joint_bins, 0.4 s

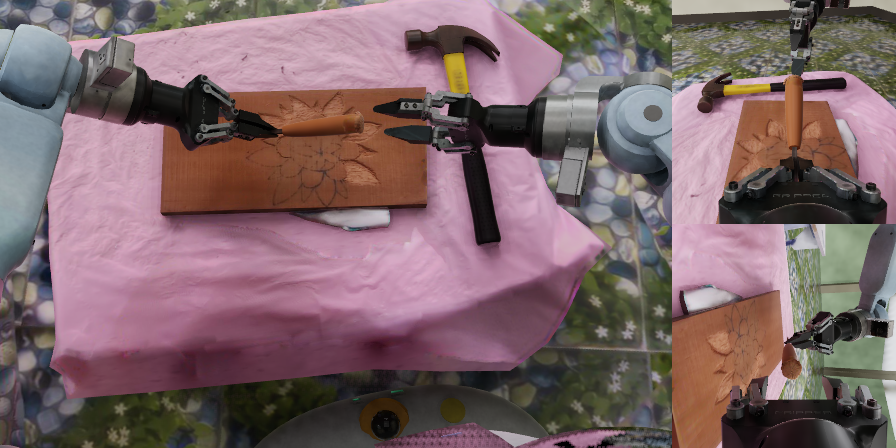R joints -46 43 1 94 -51 45 -4, 481 -69 123, 35 89 -29, 11 26 96, 60. L joints 3 -56 31 -53 -29 -9 81, 516 74 76, -18 -82 -54, -98 22 0, 6. Camera 127 67 957, 27 -6 -96, -20 -98 0

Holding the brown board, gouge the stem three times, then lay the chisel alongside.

147 120 104 123 123 123 142 147 124 130 139 128 119 126 124 0
